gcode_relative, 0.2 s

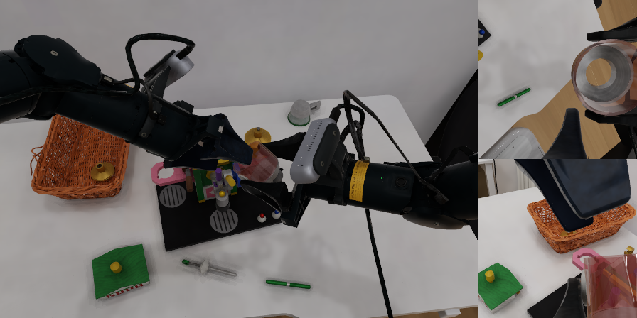R 291 -66 294, 49 81 -32, 87 -49 11, 58. L 285 -17 333, -1 -75 -66, -42 -59 68, 66. Camera 8 -5 695, 60 -7 -80, -11 -99 0

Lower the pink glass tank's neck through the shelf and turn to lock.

T1 G91 G1 X-0.9 Y0.3 Z0.9 A0.2 B0.0 C0.2 S16.7
T2 G91 G1 X0.0 Y0.0 Z0.0 A0.0 B0.0 C0.0 S65.4
